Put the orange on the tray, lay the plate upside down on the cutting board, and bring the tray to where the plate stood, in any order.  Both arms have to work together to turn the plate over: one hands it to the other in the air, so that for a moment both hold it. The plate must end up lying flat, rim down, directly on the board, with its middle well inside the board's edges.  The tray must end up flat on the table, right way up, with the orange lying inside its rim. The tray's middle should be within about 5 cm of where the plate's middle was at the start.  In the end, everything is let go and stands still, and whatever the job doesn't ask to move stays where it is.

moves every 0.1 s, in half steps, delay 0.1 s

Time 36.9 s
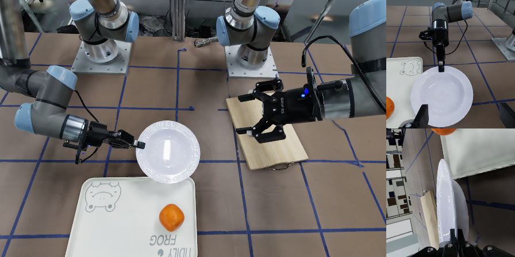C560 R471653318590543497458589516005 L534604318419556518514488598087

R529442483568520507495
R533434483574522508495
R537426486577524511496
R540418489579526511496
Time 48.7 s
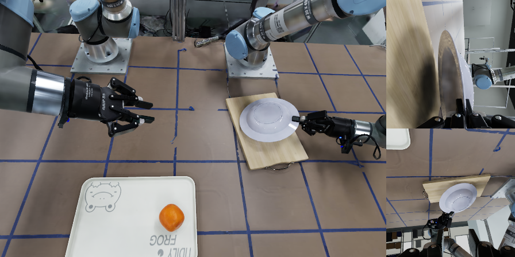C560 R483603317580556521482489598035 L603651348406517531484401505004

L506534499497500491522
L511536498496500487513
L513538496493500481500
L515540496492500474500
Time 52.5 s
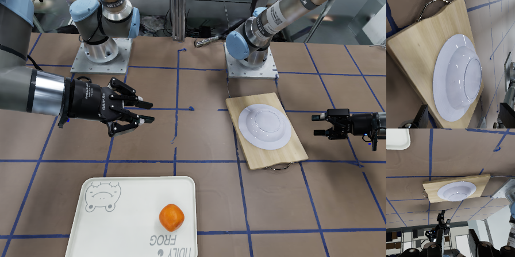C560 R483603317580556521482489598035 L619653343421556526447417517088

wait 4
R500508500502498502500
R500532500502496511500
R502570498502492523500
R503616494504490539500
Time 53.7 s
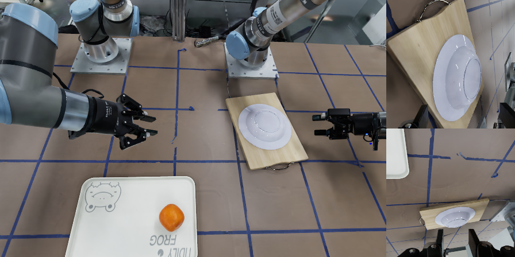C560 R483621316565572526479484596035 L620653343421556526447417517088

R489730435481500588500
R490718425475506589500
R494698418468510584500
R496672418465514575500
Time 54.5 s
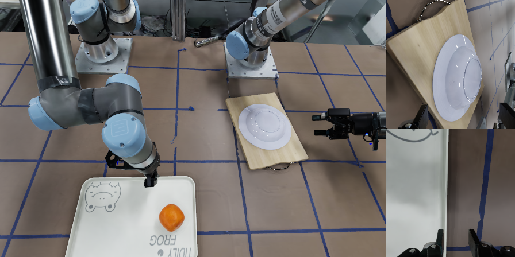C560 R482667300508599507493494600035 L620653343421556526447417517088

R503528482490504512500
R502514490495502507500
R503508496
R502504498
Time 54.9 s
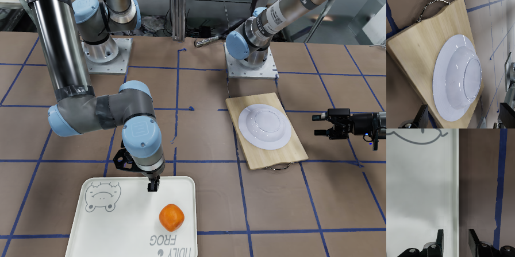C560 R482671297501600501496499600035 L620653343421556526447417517088

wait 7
R500502500
R500504500
R500506500
R500508500
R500508502
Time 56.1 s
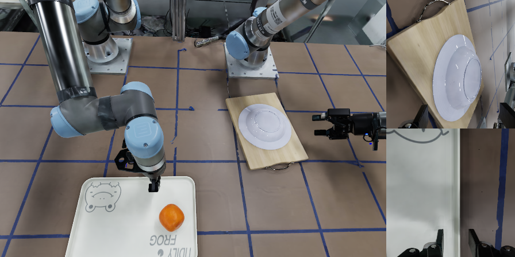C560 R482672297500600500496500600035 L620653343421556526447417517088

R500508502
R500508502
R499510504
R499510504
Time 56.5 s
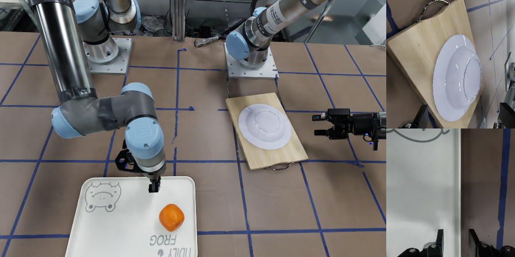C560 R482673297500600500496500600035 L620653343421556526447417517088

R499510504
R500510502
R500510502
R500510502
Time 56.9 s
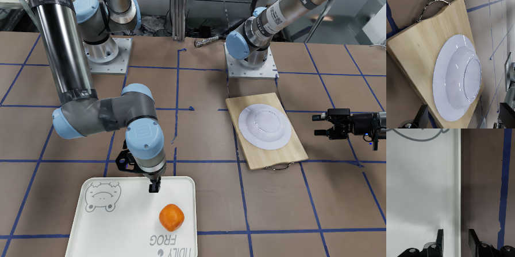C560 R482674297500600500496500600035 L620653343421556526447417517088

R500510502
R499510504
R499510504
R499510504
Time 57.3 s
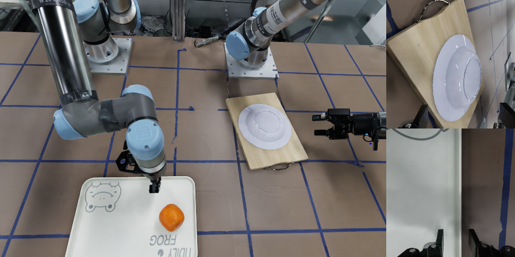C560 R482675297500600500496500600035 L620653343421556526447417517088

R500510502
R500510502
R500510502
R500510502
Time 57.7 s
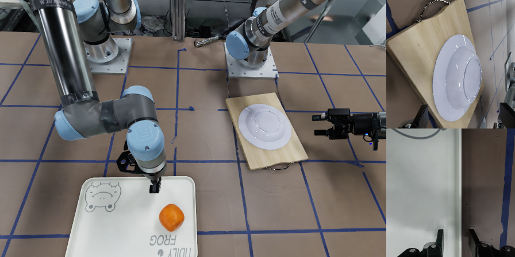C560 R482676297500600500496500600035 L620653343421556526447417517088

R500510502
R499510504
R497510504
R497510504
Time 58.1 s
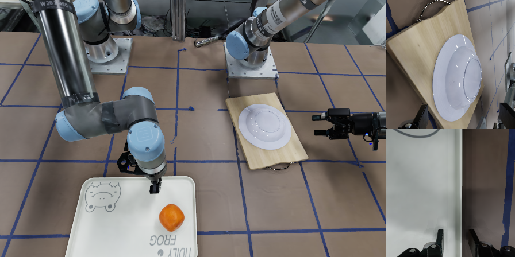C560 R482677297500600500496500600035 L620653343421556526447417517088

R498510502
R500500500
hold
R500498502
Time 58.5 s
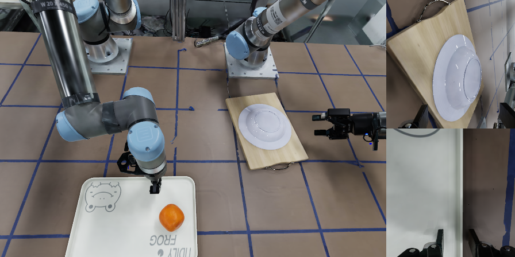C560 R482677297500600500496500600035 L620653343421556526447417517088

R500496502
hold
R500494502
R500490500
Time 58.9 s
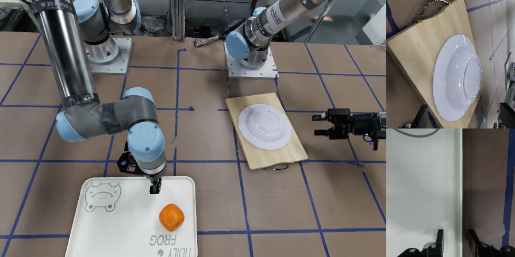C560 R482677297500600500496500600035 L620653343421556526447417517088

R500488500498500500465
R500486500498500500465
R500486500498500500465
R500488500
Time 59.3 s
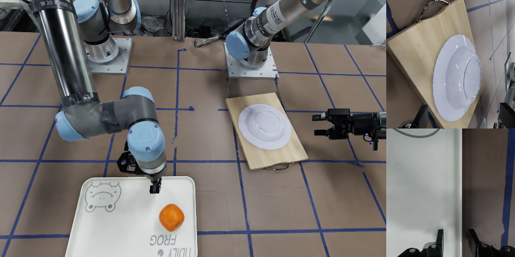C560 R482676297500600500496500600029 L620653343421556526447417517088

R500492502500500500478
R498494502500500500491
R500496502500500500494
R500496502500500500494
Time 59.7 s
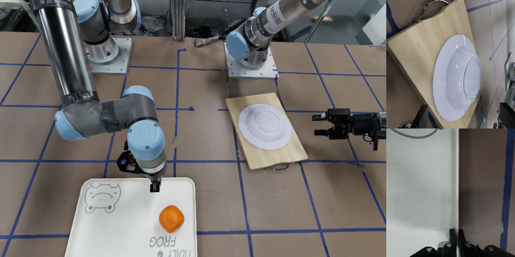C560 R483675297500600500496500600006 L620653343421556526447417517088

R500496502500500500494
R500496502
R500496502
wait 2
R501498504
R503500507
R506500513
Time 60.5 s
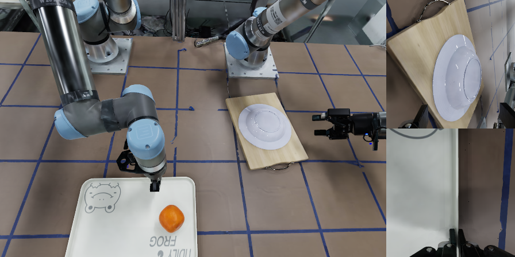C560 R483675297500600500496500600006 L620653343421556526447417517088

R507502519
R509502528
R513502533
R514502537
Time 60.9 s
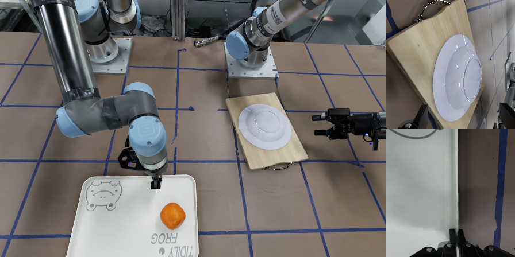C560 R483675300500600500496500600006 L620653343421556526447417517088

R516502539
R516502539
R515502541
R515502541
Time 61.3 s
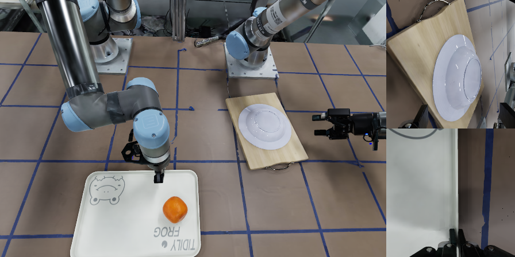C560 R485675304500600500496500600006 L620653343421556526447417517088

R515500541
R515500541
R515500541
R516502539
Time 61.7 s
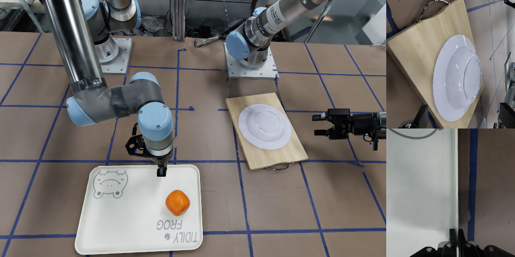C560 R487675309500600500496500600006 L620653343421556526447417517088

R516502539
R516502539
R515502541
R515502541
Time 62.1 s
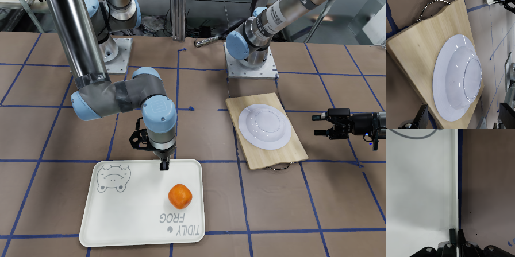C560 R489675314500600500496500600006 L620653343421556526447417517088

R515502541
R515502541
R515500541
R515500541
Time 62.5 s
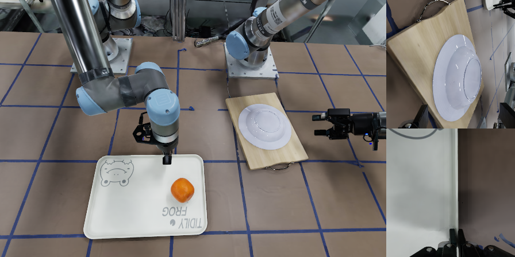C560 R490675319500600500496500600006 L620653343421556526447417517088

R515500541
R515502541
R516502539
R516502539
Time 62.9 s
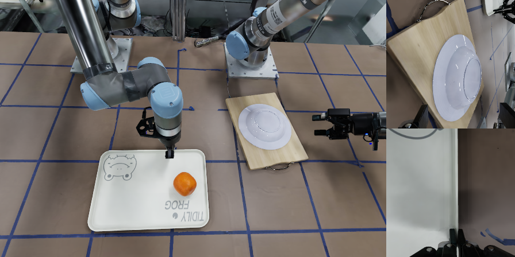C560 R492675324500600500496500600006 L620653343421556526447417517088

R516502539
R517502541
R517502541
R517502541
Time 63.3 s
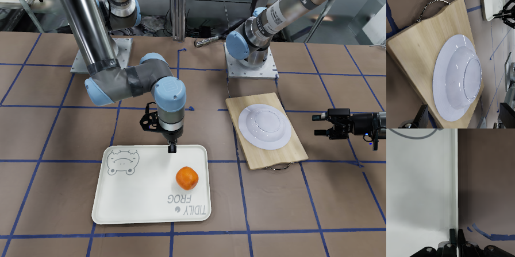C560 R494675329500600500496500600006 L620653343421556526447417517088

R515500541
R515500541
R515500541
R515502541
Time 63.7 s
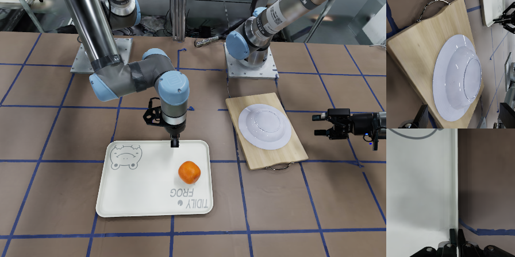C560 R496675334500600500496500600006 L620653343421556526447417517088

R515502541
R516502539
R516502539
R516502539
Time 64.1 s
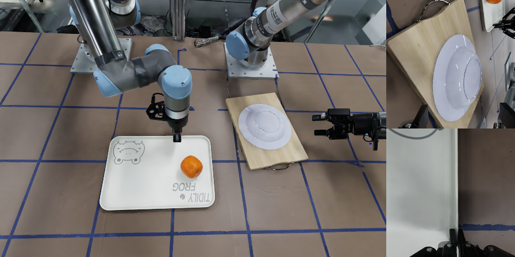C560 R498675339500600500496500600006 L620653343421556526447417517088

R515502541
R517502541
R517500541
R516500539
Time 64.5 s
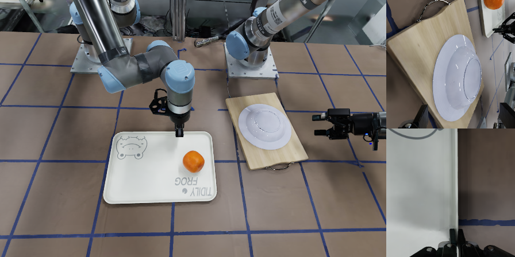C560 R499675344500600500496500600006 L620653343421556526447417517088

R514500535
R511502530
R510502524
R508502515500500500529
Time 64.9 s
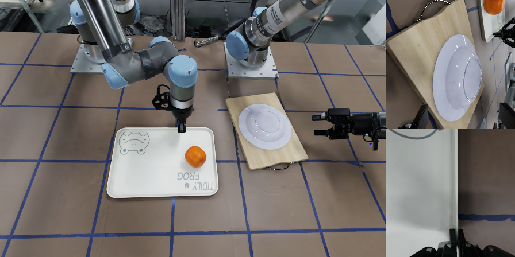C560 R501675349500600500496500600006 L620653343421556526447417517088

R505502509500500500529
R503500505500500500529
R502500502500500500529
R500496500500500500518
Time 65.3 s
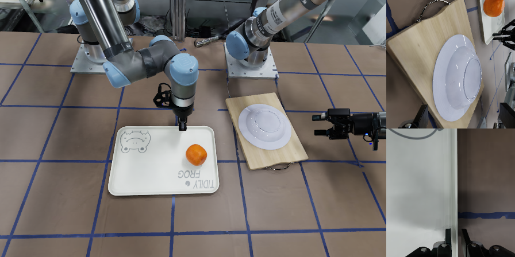C560 R502675350500600500496500600023 L620653343421556526447417517088

R500492500500500500505
R500482500
R500474500
R500466498500500500540
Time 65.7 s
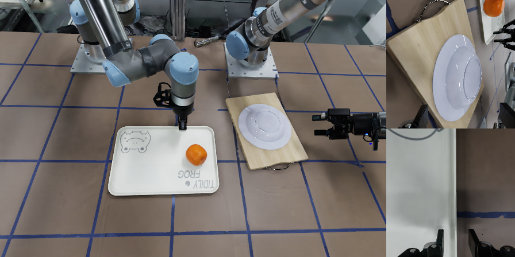C560 R502674350500600500496500600035 L620653343421556526447417517088

R503460496500500500540
R503458496500500500540
R503456496500500500540
R502454498500500500539
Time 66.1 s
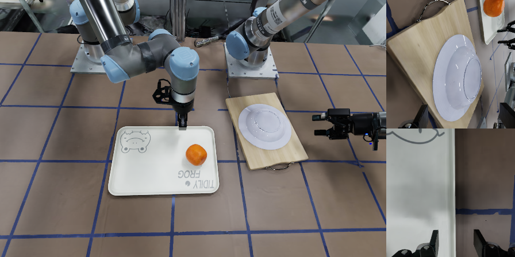C560 R502669350500600500496500600055 L620653343421556526447417517088

R500454498500500500525
R500454498500500500512
R500456498500500500512
R501462496
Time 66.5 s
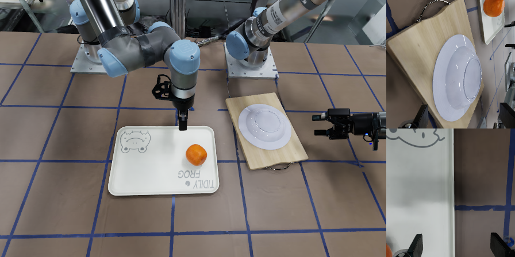C560 R502664351500600500496500600086 L620653343421556526447417517088

R503468496
R503478496
R503486496
R502492498
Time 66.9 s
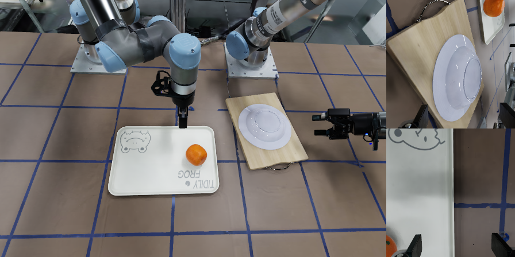C560 R502660350500600500496500600087 L620653343421556526447417517088

R500496498
hold
hold
hold
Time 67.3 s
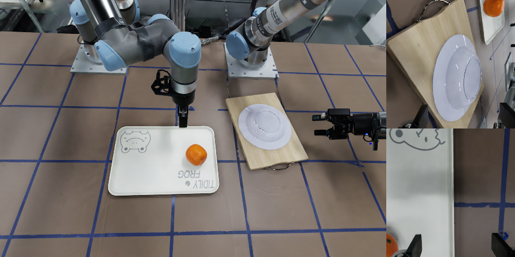C560 R502659350500600500496500600087 L620653343421556526447417517088

hold
hold
hold
hold
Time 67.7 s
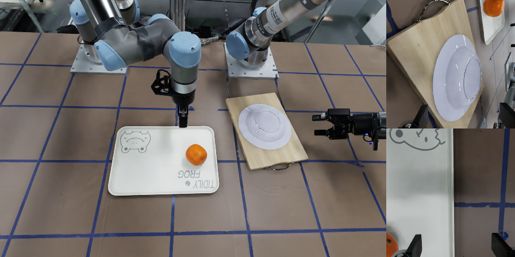C560 R502659350500600500496500600087 L620653343421556526447417517088

hold
hold
hold
hold
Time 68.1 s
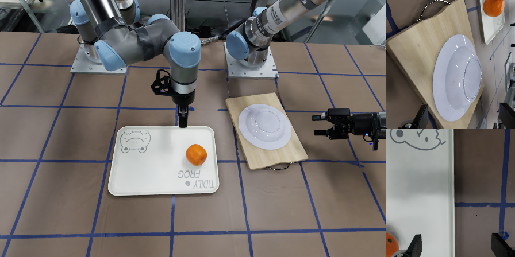C560 R502659350500600500496500600087 L620653343421556526447417517088

hold
hold
hold
hold
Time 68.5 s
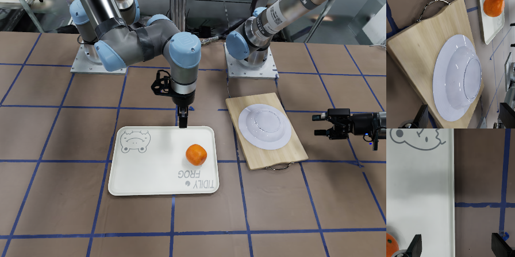C560 R502659350500600500496500600087 L620653343421556526447417517088

done
